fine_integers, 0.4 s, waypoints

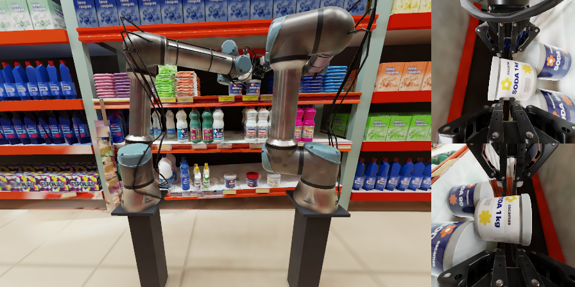R 623 -207 485, 79 58 -21, 20 9 98, 16. L 577 -98 487, 96 -23 -17, -19 -9 -98, 15. Camera -559 14 277, 97 4 -25, 4 -100 -2
62327,-20674,48493,9936,18465,15245,1582,57707,-9772,48688,-13120,14615,-13716,1486

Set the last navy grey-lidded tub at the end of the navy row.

60745,-21902,48733,9888,18465,15278,1508,55600,-10131,48790,-13086,14658,-13738,1547
